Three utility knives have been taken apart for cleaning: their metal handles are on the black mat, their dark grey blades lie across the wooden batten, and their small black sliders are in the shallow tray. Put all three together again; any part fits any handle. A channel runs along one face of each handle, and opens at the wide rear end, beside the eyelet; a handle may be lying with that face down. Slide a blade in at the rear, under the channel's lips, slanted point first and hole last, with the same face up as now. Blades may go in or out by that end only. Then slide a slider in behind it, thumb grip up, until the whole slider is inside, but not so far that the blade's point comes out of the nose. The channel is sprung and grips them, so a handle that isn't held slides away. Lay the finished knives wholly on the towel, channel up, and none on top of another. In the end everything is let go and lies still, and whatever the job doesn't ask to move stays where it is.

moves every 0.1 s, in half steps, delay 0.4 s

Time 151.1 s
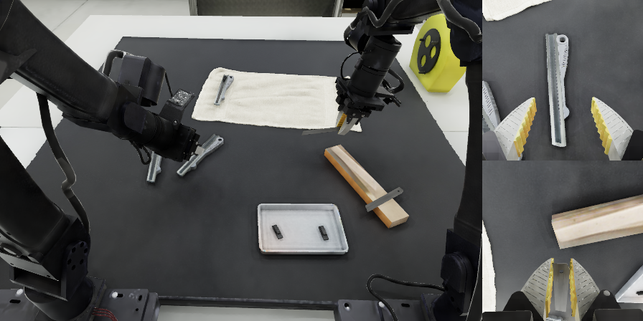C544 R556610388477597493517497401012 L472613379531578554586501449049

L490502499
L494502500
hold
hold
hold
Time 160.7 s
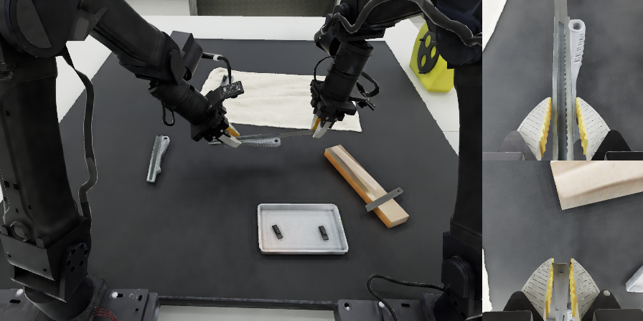C544 R542611386476597495516499401012 L497611381561578512518502402022

R484502497
R482502497
R480502496
R481502494
R482502497497502503500
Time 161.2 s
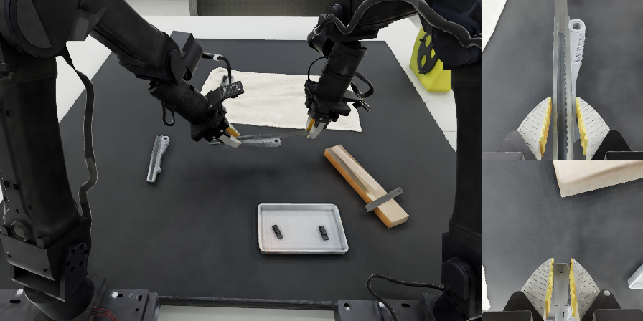C544 R539611386476597495516499401012 L497611381561578512518502402022

R480502496
R483502495
R481500494
R481500494
R485500495
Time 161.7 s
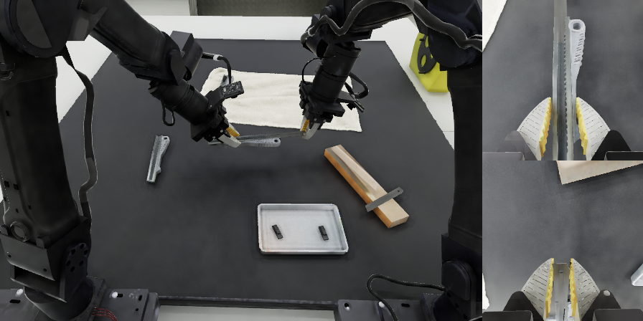C544 R536611385476597495515499401012 L497611381561578512518502402022

R489500496
R492500500
R494500498
R494500498
R494500498
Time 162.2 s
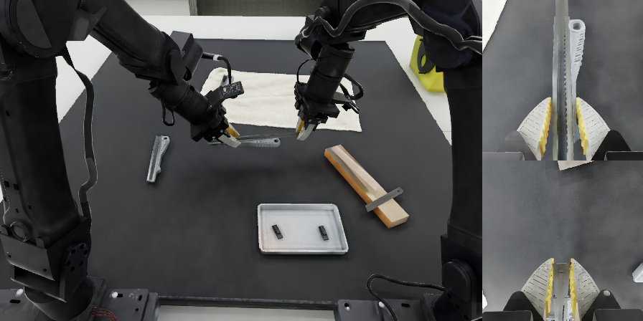C544 R534611385476597495514498401012 L497611382561578512518502402022

R496500499
hold
hold
hold
hold
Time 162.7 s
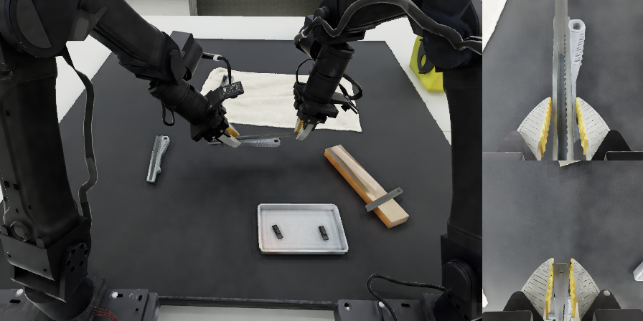C544 R533611385475597495514498401012 L497611382561578512518502402022

R500500500500502500518
R500500500500502500518
R500500500500502500511
hold
hold
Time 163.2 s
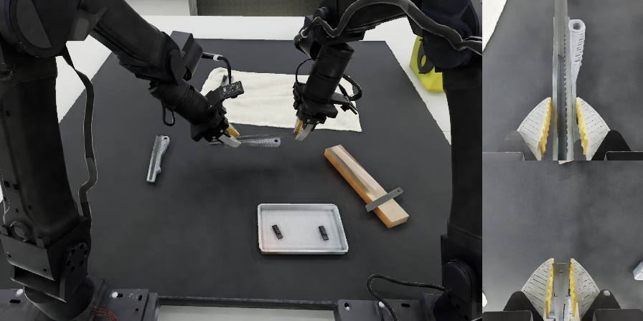C544 R533611385474596494514498401016 L497611381561578512518502402022

hold
R508500500
R514500502500498500500
R539502510502496499500
R557504518503492497500
R554508529503494497500
R538512539501494496500
R518510529501494496500
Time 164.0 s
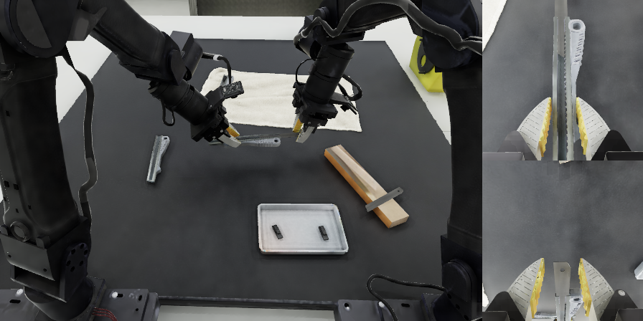C544 R533611385474596495514498401029 L497611381561578512518502402022

R514508517
R503502503
R492500500
R480500496
R470500495
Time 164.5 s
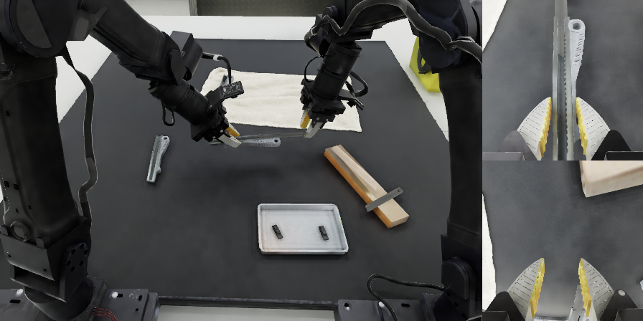C544 R538613391474596496516500401029 L497611381561578512518502402022

R462500493
R462502493
R464504495
R463504497
R463504497
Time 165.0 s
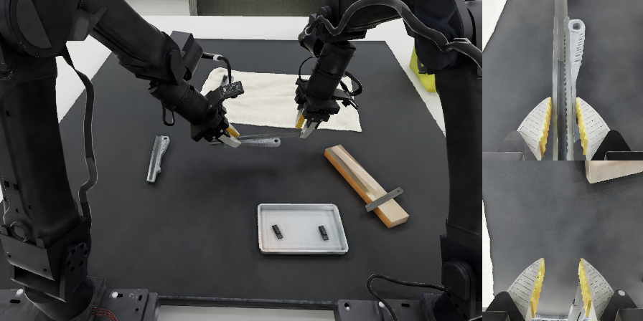C544 R534612390474596496517500401029 L497611381561578512518502402022

R461502497
R469502499
R473502500
R483500501
R484498499
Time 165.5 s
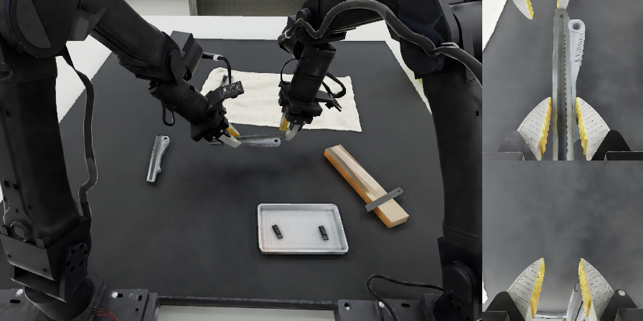C544 R525613388475597495518499402029 L497611381561578512518502402022

R484498499
R484496499
R488496498
R490496499
R514488502
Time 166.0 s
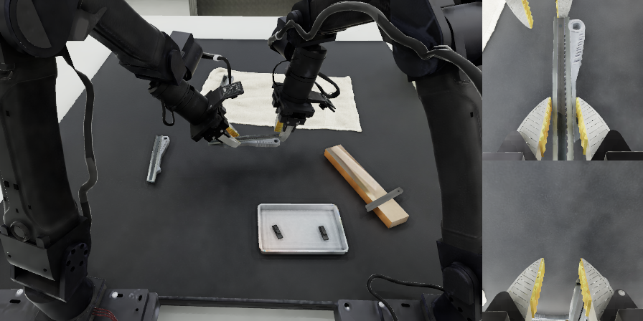C544 R523613388478597496516499401029 L497611382561578512518502402022

R538482507
R554474473500498500500
R567468439502498494500
R561466402508478488500
R546464397515456486500 L497502503
R541478406519432487500 L497502503
R532492416517412486500 L497502503
